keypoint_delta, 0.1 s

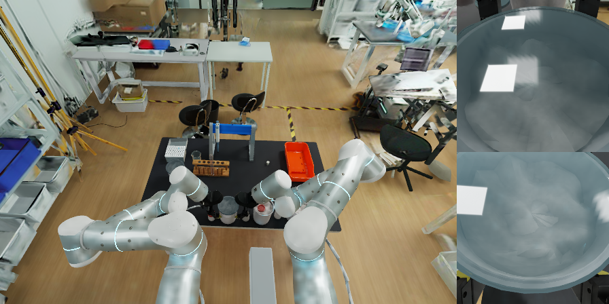R 49 1190 628, -54 84 2, 2 -1 100, 77. L -45 1187 630, 51 86 -2, -3 0 -100, 79. Camera 1269, 0 75 67, 100 0 0

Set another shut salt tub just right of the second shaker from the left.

R509500500499499505500500496 L492500500502500505500500496
